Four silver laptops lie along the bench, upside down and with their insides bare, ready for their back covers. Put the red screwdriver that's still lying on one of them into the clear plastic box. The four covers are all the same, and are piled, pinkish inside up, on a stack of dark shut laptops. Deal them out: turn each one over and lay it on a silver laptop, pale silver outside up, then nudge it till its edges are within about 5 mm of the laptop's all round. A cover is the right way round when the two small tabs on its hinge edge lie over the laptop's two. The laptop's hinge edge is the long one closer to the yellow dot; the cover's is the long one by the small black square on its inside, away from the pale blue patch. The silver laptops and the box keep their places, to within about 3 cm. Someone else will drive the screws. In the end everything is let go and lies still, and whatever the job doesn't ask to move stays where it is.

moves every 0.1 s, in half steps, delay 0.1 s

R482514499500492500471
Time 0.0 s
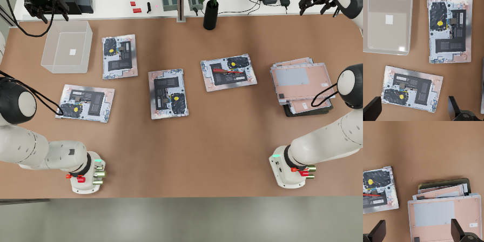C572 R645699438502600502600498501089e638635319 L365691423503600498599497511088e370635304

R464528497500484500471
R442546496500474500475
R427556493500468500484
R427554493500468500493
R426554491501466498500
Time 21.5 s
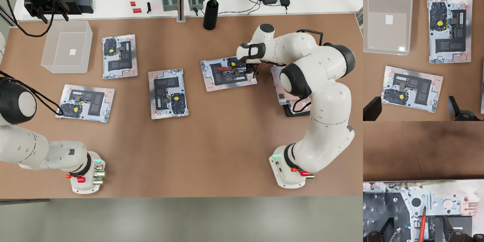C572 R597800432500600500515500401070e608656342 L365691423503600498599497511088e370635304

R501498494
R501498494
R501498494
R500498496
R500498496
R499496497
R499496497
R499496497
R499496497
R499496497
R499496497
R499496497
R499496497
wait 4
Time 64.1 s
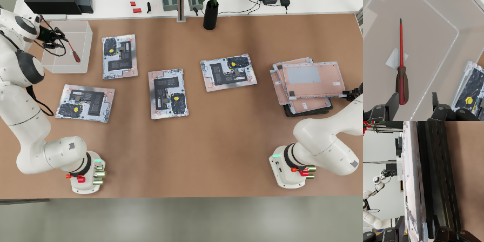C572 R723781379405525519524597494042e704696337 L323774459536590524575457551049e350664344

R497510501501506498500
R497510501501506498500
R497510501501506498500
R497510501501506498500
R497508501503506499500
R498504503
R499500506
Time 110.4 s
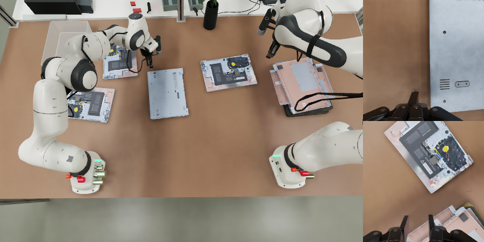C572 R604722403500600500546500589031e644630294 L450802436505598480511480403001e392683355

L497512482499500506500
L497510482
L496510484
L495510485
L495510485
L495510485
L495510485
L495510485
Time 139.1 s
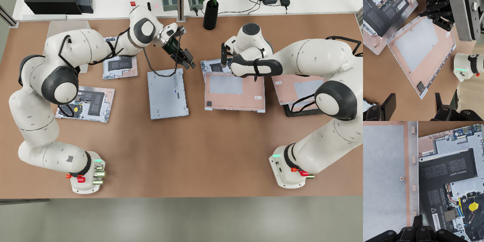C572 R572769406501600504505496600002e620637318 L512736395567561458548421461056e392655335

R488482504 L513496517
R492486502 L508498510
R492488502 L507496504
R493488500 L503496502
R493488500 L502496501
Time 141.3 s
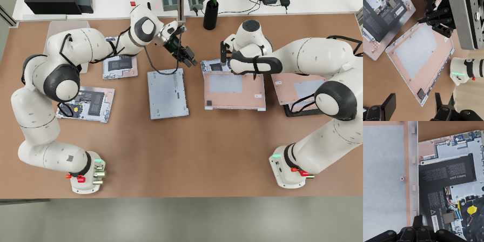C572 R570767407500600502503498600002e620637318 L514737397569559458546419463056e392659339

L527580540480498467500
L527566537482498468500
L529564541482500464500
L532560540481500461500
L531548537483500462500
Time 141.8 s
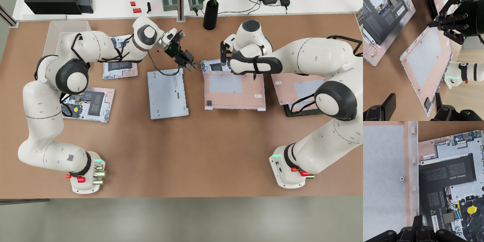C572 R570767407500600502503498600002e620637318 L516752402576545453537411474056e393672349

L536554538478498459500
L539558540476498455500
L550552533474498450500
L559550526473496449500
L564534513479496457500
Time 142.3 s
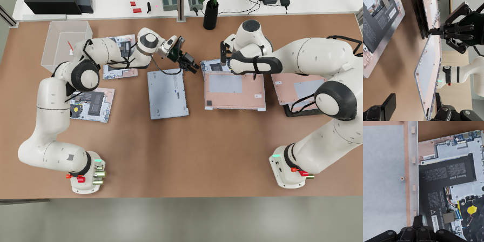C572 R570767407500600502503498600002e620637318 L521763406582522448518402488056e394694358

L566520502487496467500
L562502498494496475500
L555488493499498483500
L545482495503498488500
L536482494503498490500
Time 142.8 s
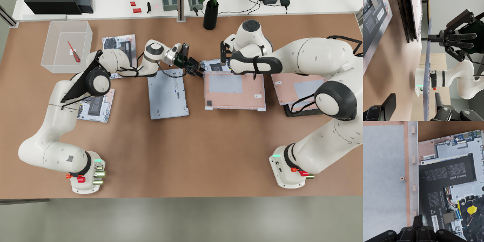C572 R570767407500600502503498600002e620637318 L530769405585505447504400498056e399712359

L528486496502498492500
L525490497501498494500
L526494495501498494500
L527494493501496494500
L528494491501496494500
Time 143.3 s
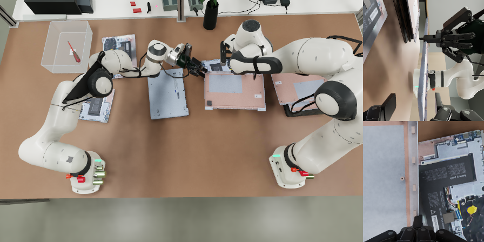C572 R570767407500600502503498600002e620637318 L534768403584504447503400497056e402713358

L524494496501496494500
L521496501502496497500
L517498503502496497500
L516498505502496497500
L514498504502496497500
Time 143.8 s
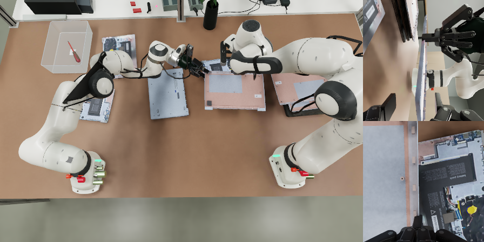C572 R570767407500600502503498600002e620637318 L535767402584503446502400497056e402713358

L514498504502496497500
L514498504502496497500
L514498504502496497500
L514498504502496497500
L515498502502496497500
L515498502
L513498501
L510500503
L509500505
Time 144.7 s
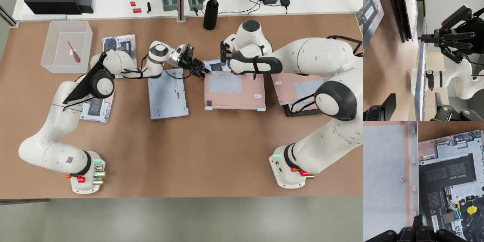C572 R570767407500600502503498600002e620637318 L536767402584503446502400498056e403713358

L509500505
L509500505
L510500503
L510500503
L510500503
L510500503
L510500503
L508502502
L504502500
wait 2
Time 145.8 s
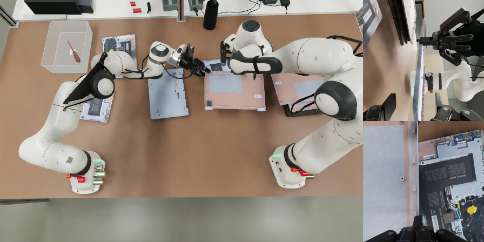C572 R570767407500600502503498600002e620637318 L537767402585502448500400497056e403714358

L497504501
L497504501
L497504501
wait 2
L498502499500500500460
L498500499500500500460
L498500499500500500460
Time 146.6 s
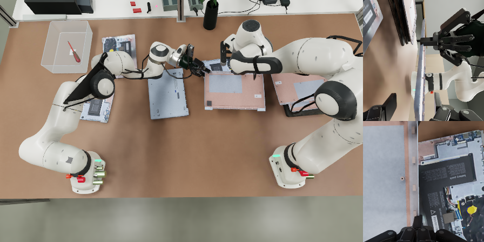C572 R570767407500600502503498600002e620637318 L537767403585502448500400497045e403714358

L498500499500500500460
L498500499500500500464
L499500497500500500473
L499500497500500500483
L499502497501502503491
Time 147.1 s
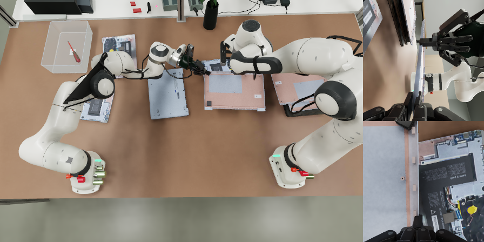C572 R570767407500600502503498600002e620637318 L537767403586502448500400497009e403714358

L499500497501502503491
L499500497501502503491
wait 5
L498500496
L498500496
L498500496
L498500496
L498500496
L498500496
L498500496
L498500496
L498500496
L498500496
L498500496
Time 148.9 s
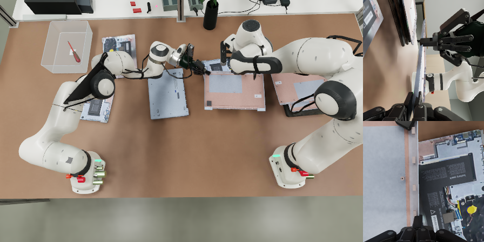C572 R570767407500600502503498600002e620637318 L537767403585503448501400496009e404714358

L498500496
L498500496
L498500496
L498500496
L498500496
L498500496
L498500496
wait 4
R499498502500500500540
R499498502500500500540
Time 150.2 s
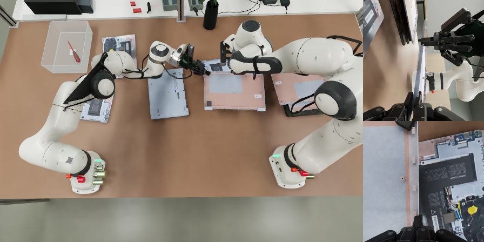C572 R570767406500600502503498600003e620637318 L537767403585503448501400496009e404713358

R499498502500500500540
R502504497498500499540 L502492504
R506508494498500499540 L502486508
R507510492498500499531 L502486508
R507510492498500499522 L502488508
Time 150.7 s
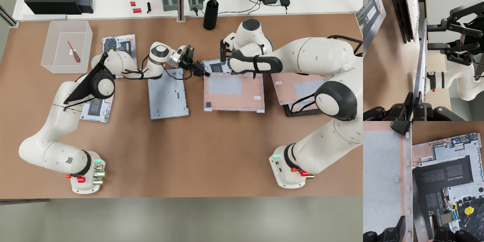C572 R569765408499600503503497600044e620637318 L537769401585504447502400497009e404713358

R507510492498500499513 L502490508
R507510492498500499505 L500490507
R507510492 L500490507
R507510492 L500490507
R506508494 L500490507
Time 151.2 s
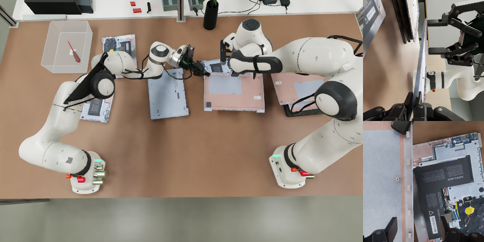C572 R570766407499600503503497600063e620637318 L537768402585504447502400497009e404713358

R504506498 L500490507
L501492505
L501492505
L502494504
L502496504
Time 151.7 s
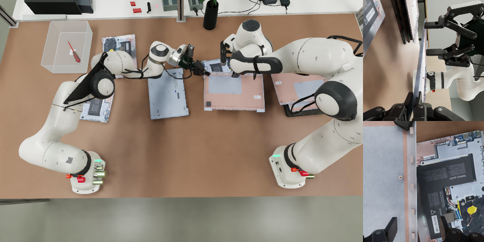C572 R570766407500600502503498600063e620637317 L537768402585504447502400496009e404713358

L502496504
R500484500 L502496504
R500466500 L502496504
R500436500 L502496504
R501408498 L502496504
R500418500 L502496504
R503414499500508496500 L503496502
R505414499501514494500 L503496502
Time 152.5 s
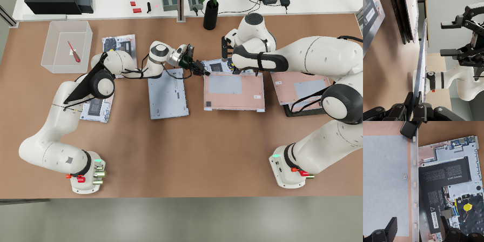C572 R570755406498600502503498600063e623635314 L537768402585504447502400496009e403712358

R510424499503530488500 L501472503505498503491
R512432500503540483500 L501446503510498511491
R515448498503544483500 L496420502515498518491
R515460498503544483500 L493406500519498527491
R514470499505540484500 L489410496518498532491
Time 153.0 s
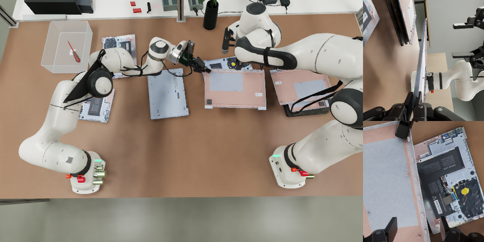C572 R571745405503600501522499598063e626634310 L537760403585507448503400492009e403706357

R517474499507538485500 L480418495521500536491
R518476497507536485500 L473428495520498537491
R521476496507534485500 L466432498521498538491
R517478499505526487500 L471454499516496531491
R520480498508526486500 L468452502518496532491
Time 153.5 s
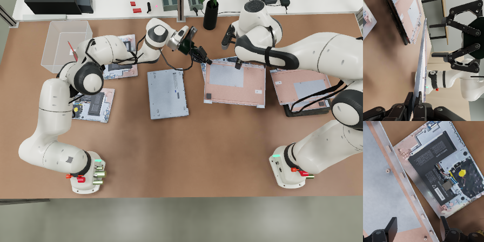C572 R574742404509600500542496590063e627633310 L535740404582525448518403481009e401687354

R521480496508530486500 L467450504518496532491
R525480494509532485500 L465440507521496536491
R519482495507526488500 L471450506517496529491
R523484493508526486500 L467442504517496529491
R526484492508528486500 L463440503519498530491
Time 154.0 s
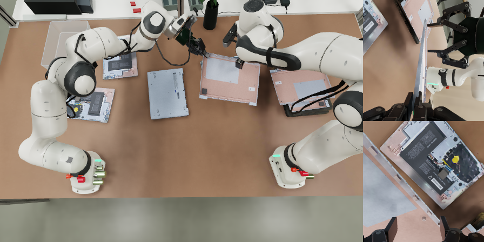C572 R578740402515599500558491581063e628633308 L530726405576544453533410471009e399672347

R531486491509532485500 L457434505520498533491
R526486492510526487500 L465446504516498528491
R529488490510526487500 L461440507519498527491
R533490487510528487500 L458438512520500528491
R540490484511532486500 L453432516521500531491
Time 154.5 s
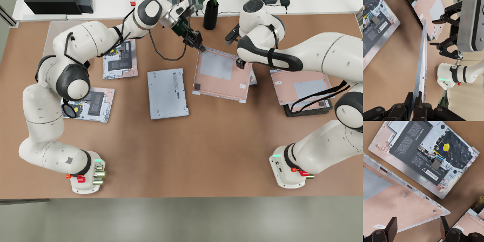C572 R581739401520598500569486571063e629633308 L523716405569559457545419462009e398664341

R533492487510526487500 L467444515516498524491
R536492487510526487500 L464440518518498525491
R540492487513530487500 L458440519520498526491
R546494486514532485500 L452436522522500529491
R551494484514536485500 L443430524525500532491
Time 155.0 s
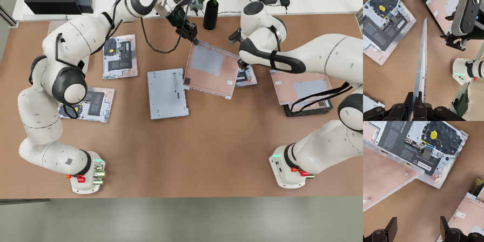C572 R586739399525597500579480558063e630632306 L514704406557573463557432453009e398659337

R552494482514536485500 L440428527527500533491
R551494484515536486500 L441434528526500530491
R554496484516536484500 L439438528526500530491
R555496482516536484500 L435444531528500531491
R552496482516534484500 L440452530525500529491
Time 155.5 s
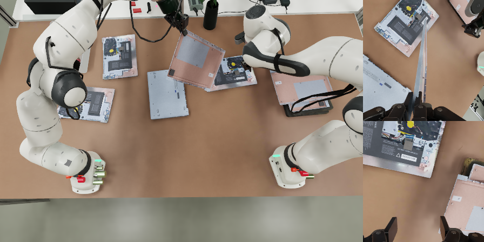C572 R593739396531595499588472538063e632631303 L501692409540588475567453442009e399656333

R554496481518536485500 L437456532527502528491
R556496480519538484500 L432460532529502529491
R552496482518534485500 L438468530526502527491
R555496482519534484500 L431472529529504529491
R557496483522536483500 L424476529531508530491
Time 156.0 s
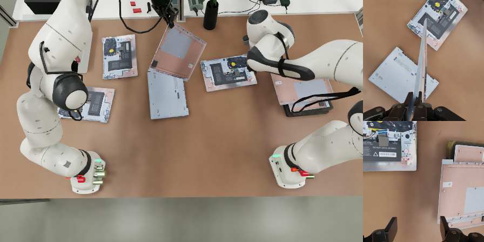C572 R601740393537593499592464516063e635631301 L487685413523597488573475437009e400655331

R551494484519532484500 L432482527528508526491
R552494482521532485500 L425490525529510529491
R555494482522534483500 L414498523530510532491
R550494483521530485500 L425502520529510529491
R551492484522532483500 L421510523532512528491
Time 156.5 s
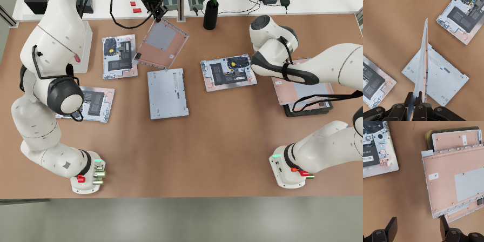C572 R610741389544590499589456491063e637630297 L471682418503600504574501433009e398650325

R552492482524534484500 L418518523535512531491
R548490487521530485500 L426520519530512527491
R546490486521530485500 L422530516531512530491
R545490487524530484500 L420536517533512531491
R541490490521526485500 L430534516532512528491
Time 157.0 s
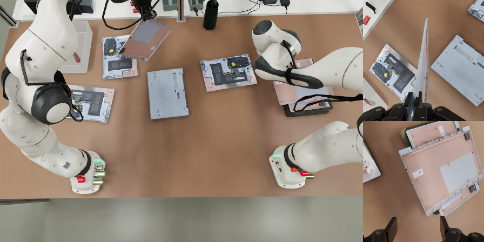C572 R616741386549587498583452470063e639630295 L457685423486597520570524433009e392643315

R537488492520524486500 L431542514532512528492
R535488493519522488500 L432548513535512528492
R533488496517518487500 L437548511532512524492
R525488497513512489500 L441558509532510524492
R519490500510506492500 L444564508532510524492
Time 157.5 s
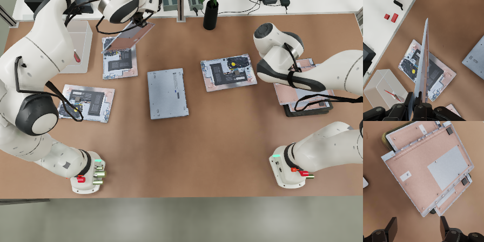C572 R620741384553585498576452456063e640630293 L443694426470588536561547436009e387638306

R515490502507504492500 L448566509534510525492
R514490504507502492500 L455572508532510524492
R514490504507502492500 L461576507533510522492
R512490503507500492500 L464578509532510521492
R512490503507500492500 L481556505524510514492
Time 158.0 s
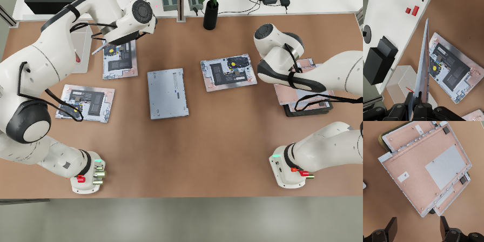C572 R621741384553585498575452455063e640630292 L433707428457576549552565444009e385636302

R512490503506500494500 L485558505522512513492
R514490504506500494500 L489558507522512513492
R513490505506500494500 L485568510526512515492
R513490505506500494500 L496556507519510511492
R511492504504500493500 L502566508519510511492
